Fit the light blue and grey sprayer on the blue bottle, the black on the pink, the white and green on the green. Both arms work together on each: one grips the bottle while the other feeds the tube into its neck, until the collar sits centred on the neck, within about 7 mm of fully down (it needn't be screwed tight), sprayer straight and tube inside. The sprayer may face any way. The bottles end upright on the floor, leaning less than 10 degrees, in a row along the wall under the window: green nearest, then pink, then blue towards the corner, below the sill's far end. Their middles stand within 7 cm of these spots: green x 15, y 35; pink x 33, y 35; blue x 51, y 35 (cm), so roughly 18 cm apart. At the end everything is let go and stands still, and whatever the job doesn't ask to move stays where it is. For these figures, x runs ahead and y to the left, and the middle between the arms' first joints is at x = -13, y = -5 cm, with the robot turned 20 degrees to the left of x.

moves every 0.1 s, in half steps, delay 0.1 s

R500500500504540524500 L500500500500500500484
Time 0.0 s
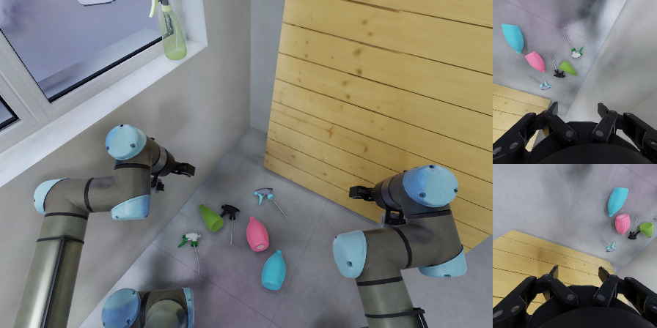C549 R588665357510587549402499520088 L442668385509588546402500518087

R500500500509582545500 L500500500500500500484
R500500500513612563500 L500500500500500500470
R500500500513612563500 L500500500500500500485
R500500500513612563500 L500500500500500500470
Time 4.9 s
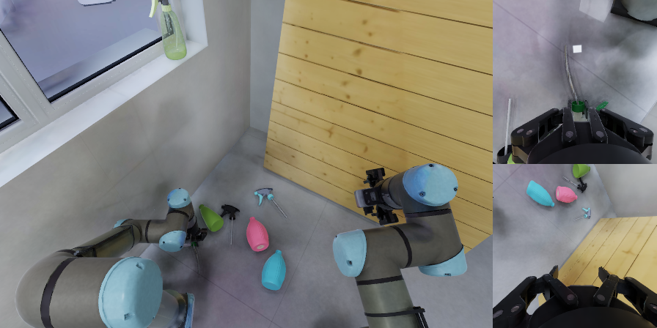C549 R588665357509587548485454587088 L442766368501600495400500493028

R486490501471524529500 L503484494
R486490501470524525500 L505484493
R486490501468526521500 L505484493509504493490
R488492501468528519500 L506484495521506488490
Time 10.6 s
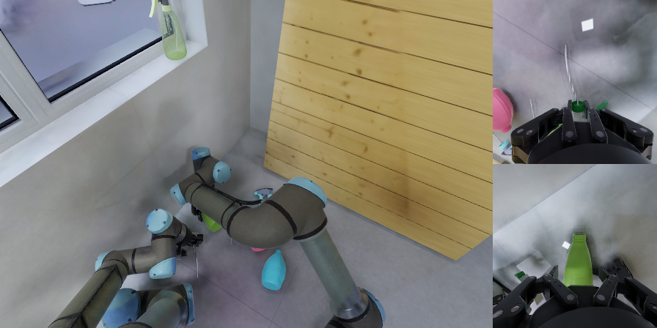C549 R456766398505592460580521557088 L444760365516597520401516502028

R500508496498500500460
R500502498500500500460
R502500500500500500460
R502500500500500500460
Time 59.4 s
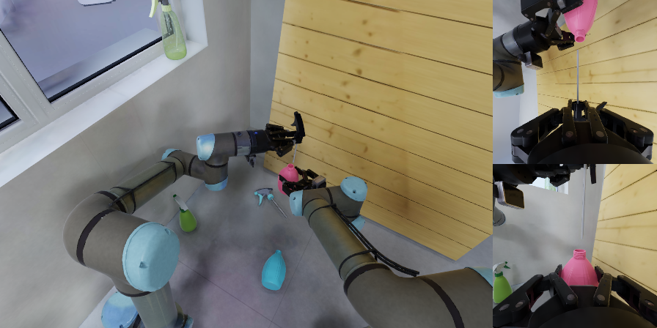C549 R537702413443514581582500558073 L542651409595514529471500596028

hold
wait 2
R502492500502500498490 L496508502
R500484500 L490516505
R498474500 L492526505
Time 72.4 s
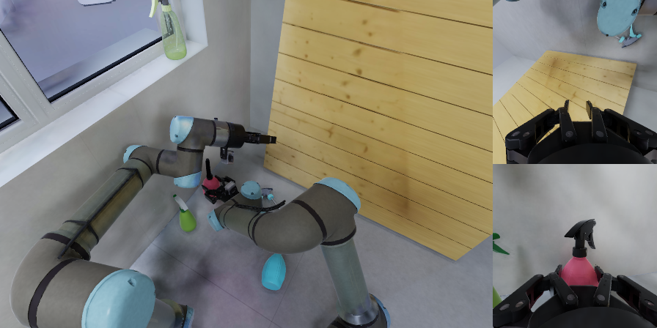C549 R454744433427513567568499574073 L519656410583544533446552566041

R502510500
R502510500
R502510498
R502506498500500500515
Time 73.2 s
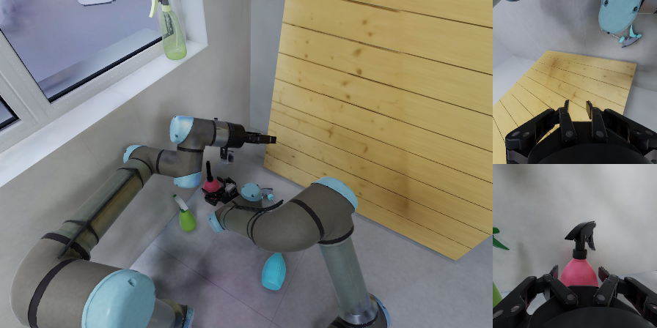C549 R454746433427513567568499574087 L519656410583544533446552566041

R518498484
R526494477
R526492479
R526492477
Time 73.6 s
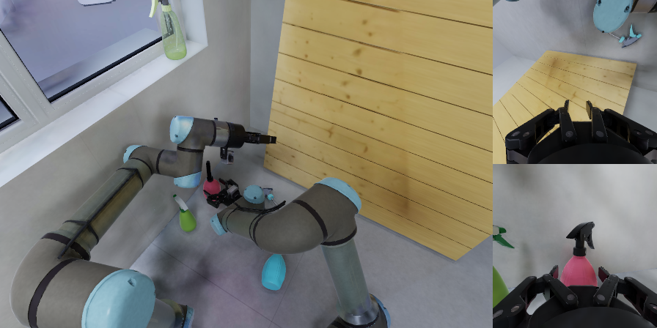C549 R457746430427513567568499574087 L519656410583544533446552566041

R517494486
R517494486
R521494486
R526494477
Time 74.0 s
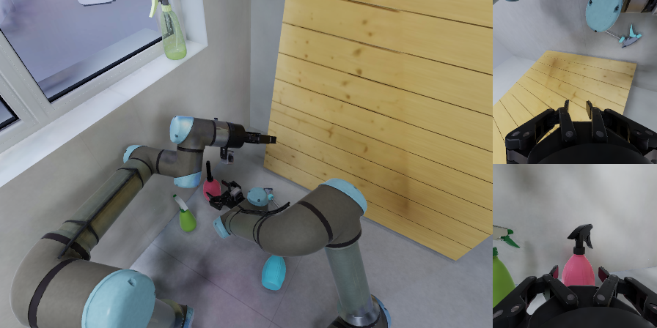C549 R460745427427513567568499574087 L519656410583544533446552566041

R526494477
R526494477
R521494486
R517488486 L507494505
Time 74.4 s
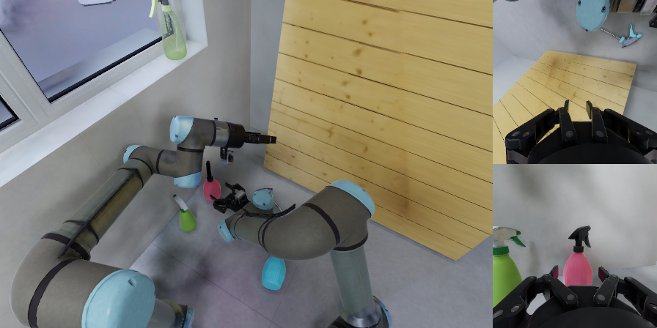C549 R464745423427513567568499574087 L519656410583544533446552566041

R513484487 L511488513
R516480482 L514484519484494504500
R516482482 L514486519469486507500
R516482482484502498500 L514484517459482510500
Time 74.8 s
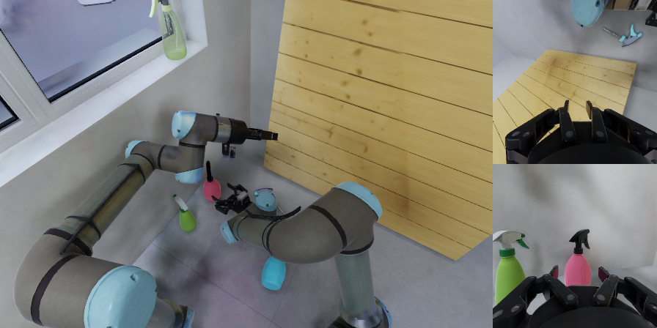C549 R467742420427512567568499574087 L521653413582547533444554562041

R516482482467504495500 L514486517459480510500
R516480482455506493500 L514486519459480512500
R516482482455508493500 L514488519459480512500
R516482482455508493500 L516486518461480514500
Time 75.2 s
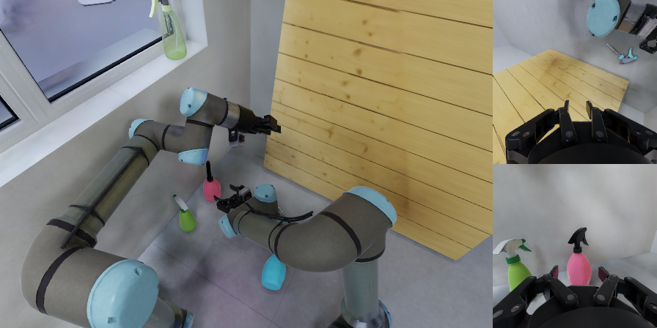C549 R470740417429528565570511571087 L523650416574561529433563539041

R514482482457510494500 L514486517463480514500
R514480480457510494500 L514486517464478518500
R516480482457512494500 L514488517464478518500
R514480480457512492500 L514486517464478520500
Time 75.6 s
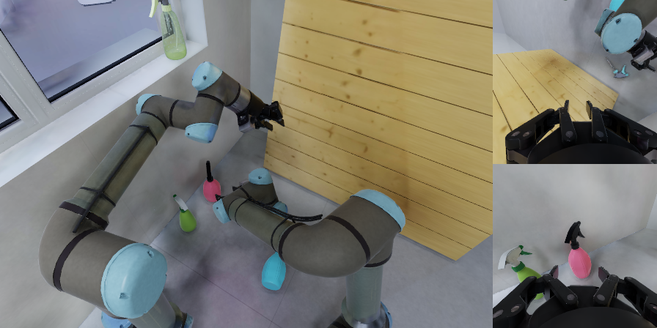C549 R472737414435549558575527561087 L525648419564574522423562514041

R516482482457512492500 L514486517464478520500
R511490489471508495500 L509492511477486514500
R504496496488504499500 L507500505491494507500
L502506500
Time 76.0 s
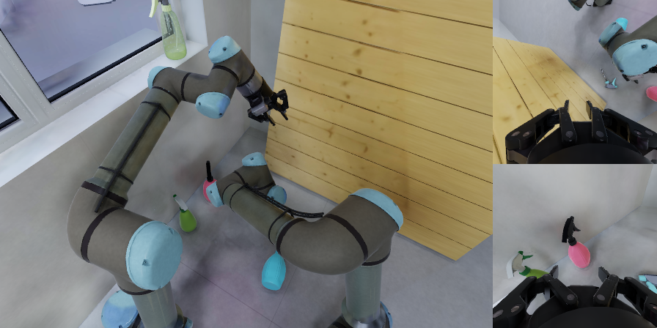C549 R475734411440563549579536549087 L527645422553583515416555494041

L502502498
L502502498
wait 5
R515510488494502499500
R550534455475508495500
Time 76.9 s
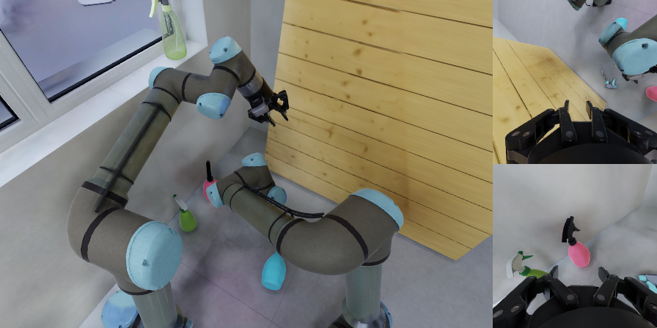C549 R475735411440563550579537549087 L527646422553583515416554494041

R601562403451518489500
R646578352430530483500
R672574313417538478500
R677558291411544475500
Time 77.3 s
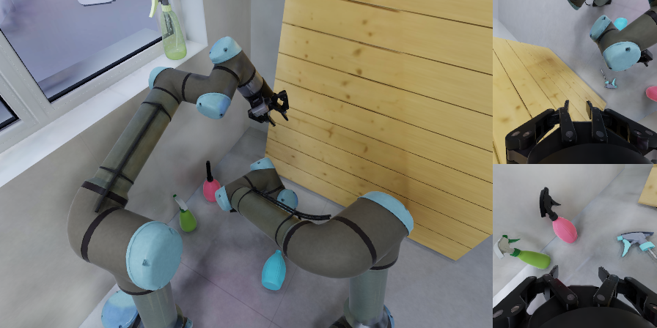C549 R493745391451581533587542525087 L527646422553583515416554494041

R669534284413548475500
R646510298421546474500
R612494336437538478500
R568490396460524484500
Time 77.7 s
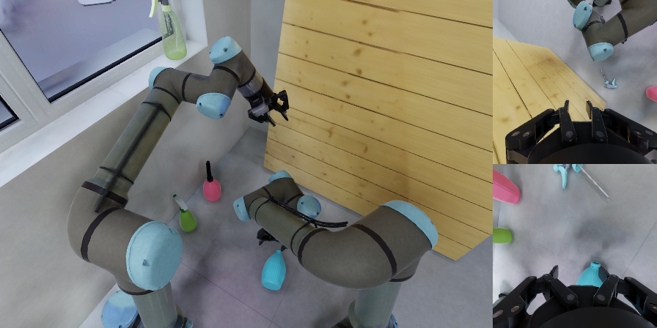C549 R522751354470595497594528479087 L527646422553583515416554494041

R529494453483512494500
R507498489
hold
hold
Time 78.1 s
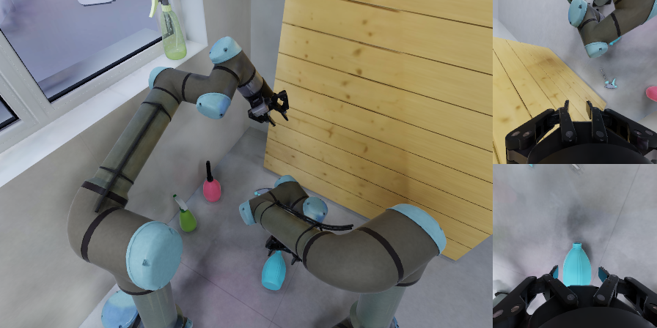C549 R528750344474596487593521469087 L527646422553583515416554494041

hold
L506550517492494505500
L519676550476482519500
L528844578458466537500
L520776554467474530500
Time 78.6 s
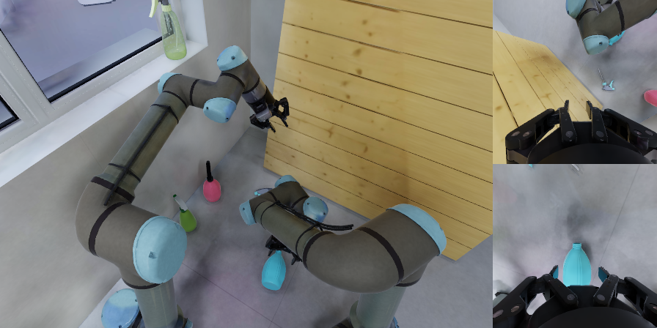C549 R529750344474596487593521469087 L529664427547588511414548484041

L507828529464468538500
L490866497465466548500
L489824491468470541500
L477756470478478536500
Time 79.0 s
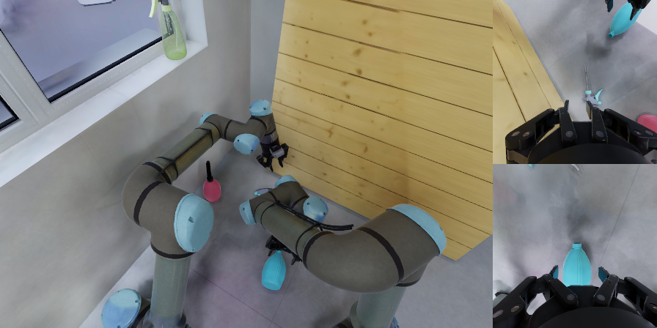C549 R529750344474596487593521469087 L529737431517598493411512455041

L479668472486484524500
L481644474488488521500
L495536492498496504500
hold
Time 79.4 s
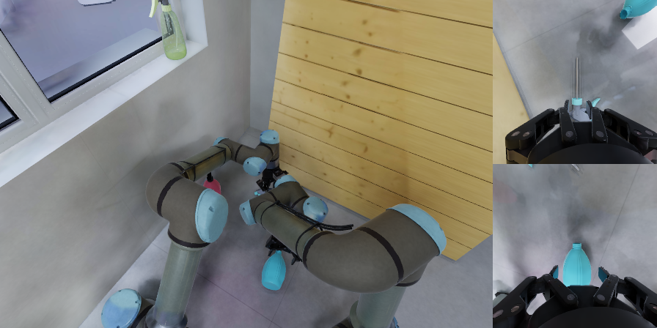C549 R529750344474596487593521469087 L526757427507599488414500449041

hold
hold
hold
R498508504500494500500 L500508500
R497518510500490500500 L498518498
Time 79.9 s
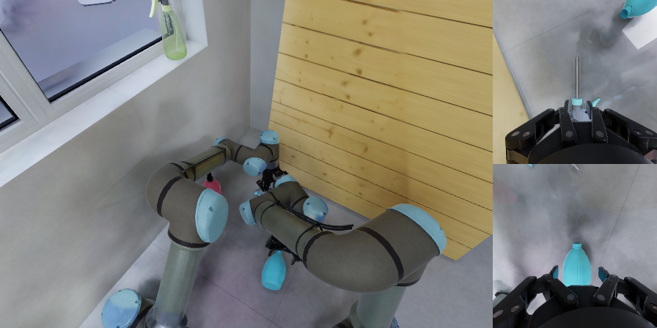C549 R529750345474596487593521469087 L527758427507599488414500449041

R495528509500490500500 L498526496
R494530505 L498526498
R492532499 L500524500
R492532499 L500522500
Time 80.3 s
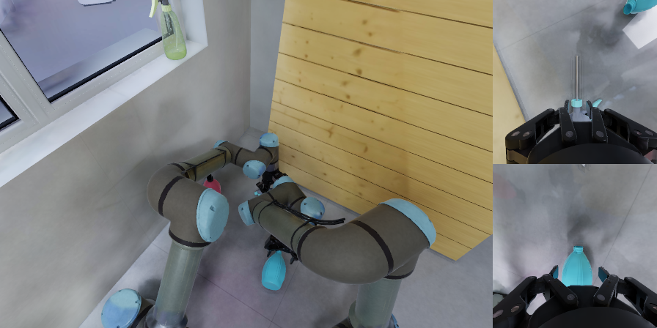C549 R528755346475596486594521474087 L526761427508599488414501449041

R492532497 L500522500
R494532497 L500524500
R494534497 L500524500
R494532499 L500524498
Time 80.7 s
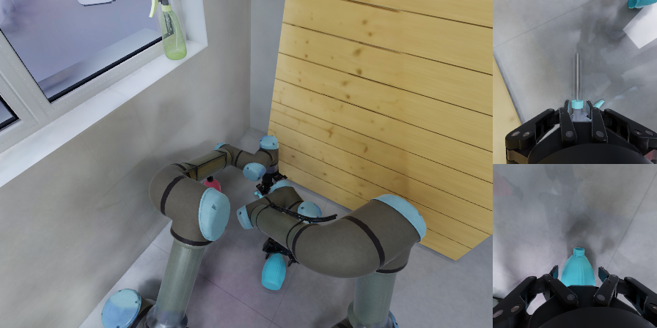C549 R526761346475596486594521474087 L527765427508599488414501449041

R494520499 L500514498
R496514498 L500514498
R498510498 L500512500
R498510498500500500460 L500512500500500500460
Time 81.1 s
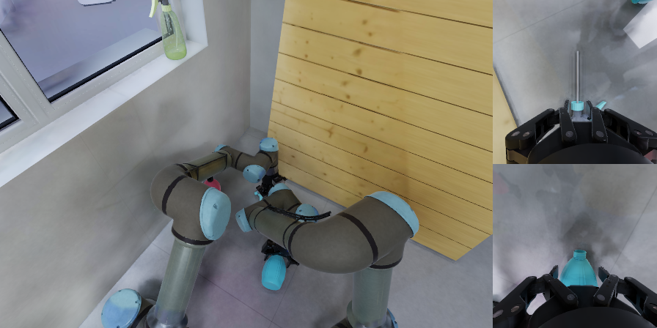C549 R526765346475596486594521474087 L527768427508599488414501449041

R498506498500500500460 L500508500500500500460
R498504496500500500460 L498504500500500500460
R500502498500500498460 L498504500498500500472
R500502498500500498460 L498504500498500500472
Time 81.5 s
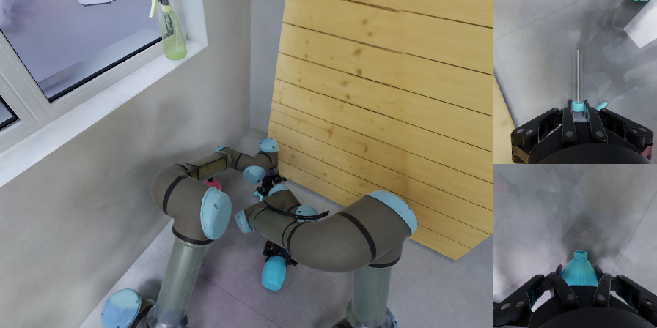C549 R525765346475596486594521473071 L527769427508599489414501449028

R502500498500500500460 L498504500498500502472
R502488498500500500460 L498492498
R500476498 L498480500
R500478498 L500480500
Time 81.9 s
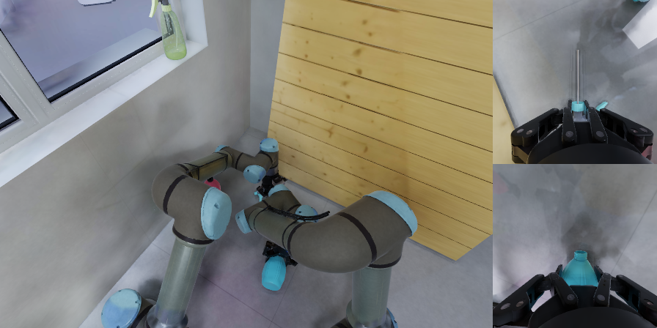C549 R525764346475596486594521473071 L526768427507599488414499449028

R503482508515498509490 L502474504509510487490
R508486517528494517490 L502474502515518474490
R510480523539492524490 L502468502523526467490
R510482523538492522490 L500468504523526469490
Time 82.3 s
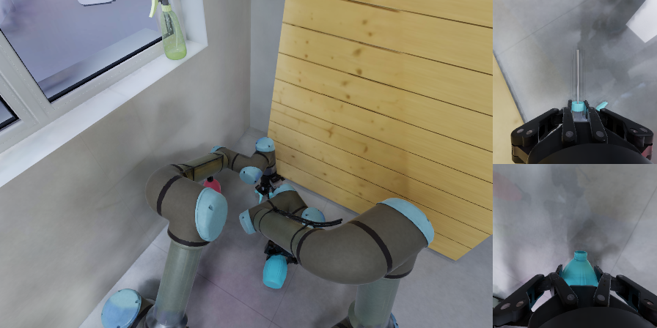C549 R526761348469595496593530478071 L527764427515599492411511455028

R510480521540492520490 L500468504525526471490
R512480521542492518490 L500468504525526471490
R507486511527494511490 L500480502516516482490
R504494504513498505490 L500490502507508491490
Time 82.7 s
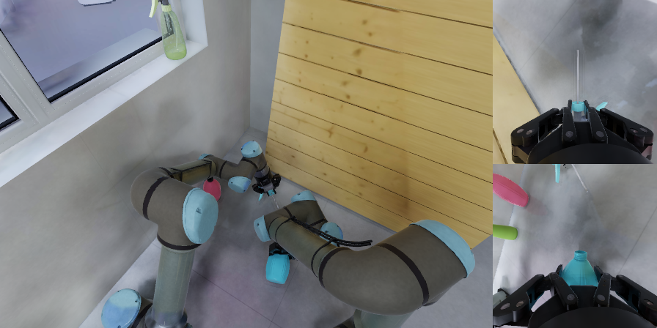C549 R528758352457589517589545492071 L527759427533595503409532473028

hold
hold
hold
hold
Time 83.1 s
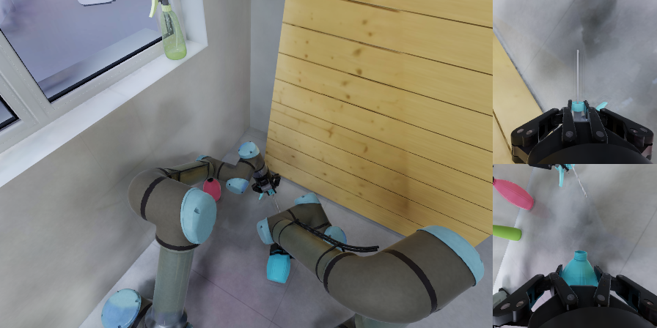C549 R528757352456588520589546494071 L527758427535594504409535475028

L504490504504502498490
L525464511511512489490
L554426521526524477490
L583382526541538466490
L601340522556548458490
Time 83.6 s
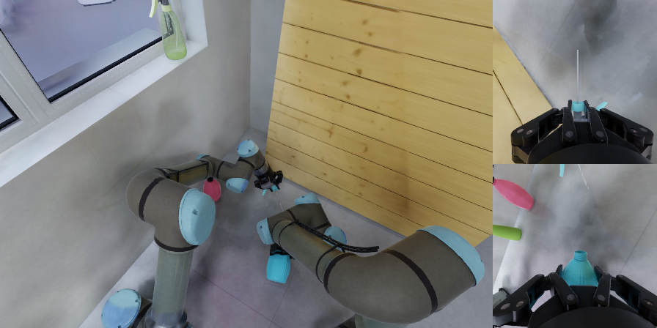C549 R528757352456588520589546494071 L533750430544590509411544488028

L609306507568558455490
L607276489580564454490
L597260466590566455490
L582252439596564456490
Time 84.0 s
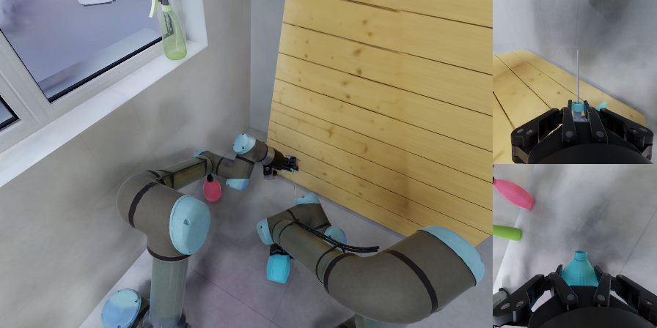C549 R528757352456588520589546494071 L552714431572566523432561541028

L564260417598562460490
L544282399595556466490
L527312395587548471490
L516344398576538474490
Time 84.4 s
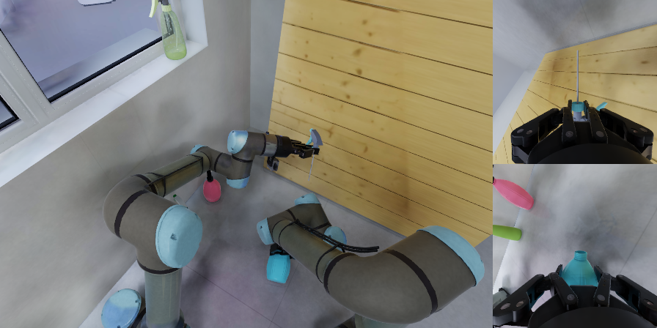C549 R528757352456588520589546494071 L563673416593531520470532590028

L507386415558528480490
L502432443537518488490
L501470474517508494490
L501492494
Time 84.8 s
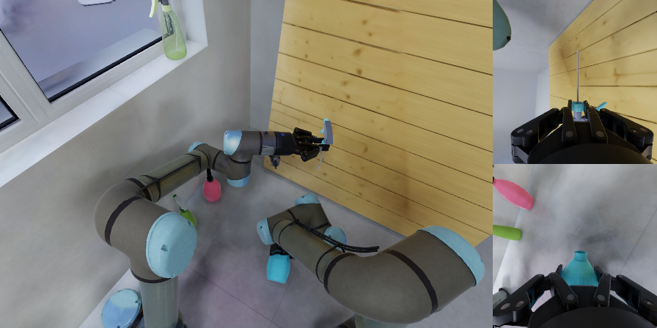C549 R528757352456588520589546494071 L564654402598514512488502599028

hold
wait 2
R499496510504500502490
R502482540519496504490
R510458581539492510490
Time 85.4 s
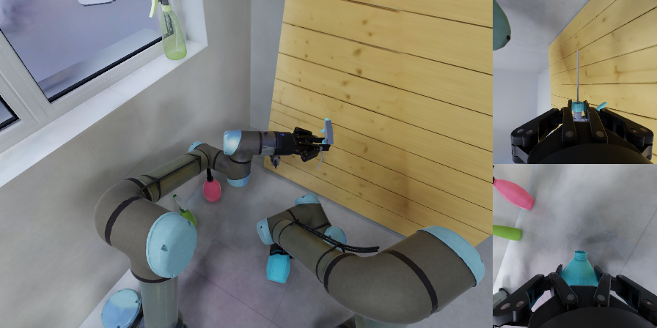C549 R528757354455587522588547496071 L564653402598513512488500599028

R522428620562486512490
R541400645579484508490
R564372656592486499490
R586350652597488490490
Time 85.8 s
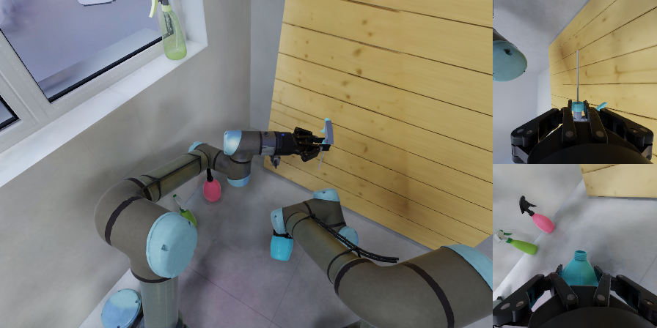C549 R533744374448571548585548521071 L564653402598514512488500599028

R603336636599492482490
R610336611592496474490
R607348583580502472490
R588376557562504474490
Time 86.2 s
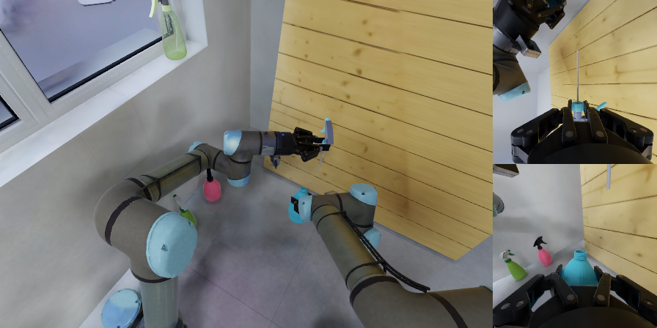C549 R551715397452538579587517545071 L564653402598514512488500599028

R558418532540502480490
R528462513519500490490
R508488503
hold
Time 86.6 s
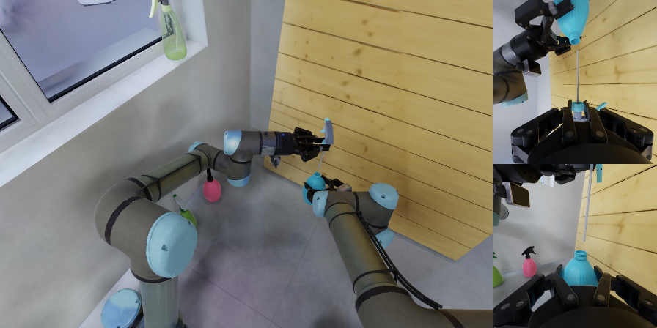C549 R560702403456524587589496546071 L564653402598514512488500599028

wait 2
R500492500 L499506490
R500484500 L498514482
R500476500 L498522484
R500474500 L497520492
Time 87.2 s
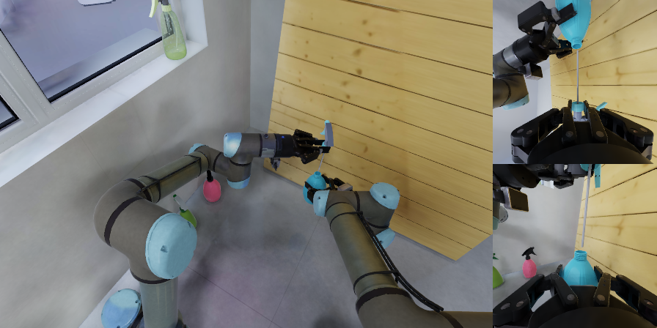C549 R561700403456523587589496546071 L564655400598514512488500599028

R500476500 L498518498
R500478500 L500520500
R500480500 L500520500
R500480500 L500520500
